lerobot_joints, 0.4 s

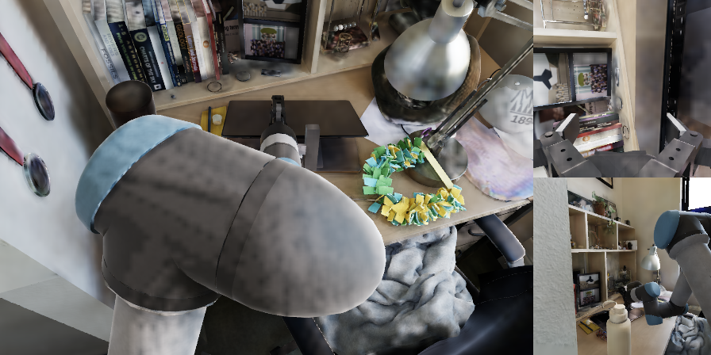R joints -184 -52 116 -217 -67 79, 692 187 151, 84 34 -43, -40 -15 -90, 85. Camera 154 1 787, 50 20 -84, 37 -93 0
{"j1.pos": -183.9, "j2.pos": -52.2, "j3.pos": 116.4, "j4.pos": -216.6, "j5.pos": -66.5, "j6.pos": 78.8, "grip.pos": 100}

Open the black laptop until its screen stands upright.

{"j1.pos": -181.6, "j2.pos": -52.6, "j3.pos": 106.4, "j4.pos": -214.6, "j5.pos": -67.3, "j6.pos": 82.4, "grip.pos": 100}
